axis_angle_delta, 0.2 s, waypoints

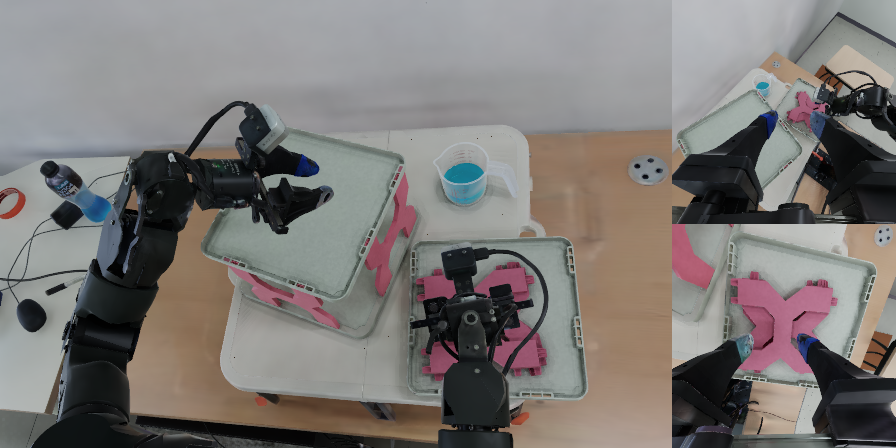R 313 -156 112, 43 7 -90, 24 -97 4, 54. L 374 17 382, 39 -71 -58, -83 -55 12, 42. Camera -3 -203 993, 44 27 -86, 14 -96 -23

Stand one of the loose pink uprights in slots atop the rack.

right position: 0.2 -0.5 -0.1; rotation: -0.01 0.73 -0.69 2.9; gripper: 5.4
left position: -0.1 -2.4 0.8; rotation: 0.01 -0.21 -0.98 4.5
